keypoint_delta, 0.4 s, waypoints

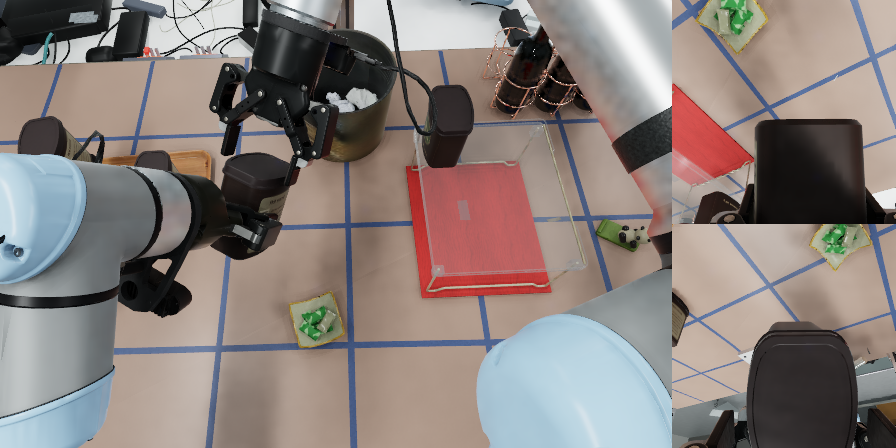R -110 440 278, -35 71 -62, 87 0 -49, 87. L -128 484 246, 25 86 44, -87 0 49, 65. Camera 804, -3 91 42, 100 4 0

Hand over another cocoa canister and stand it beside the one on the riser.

R500500500504500498496500502 L507485513535500481465500519
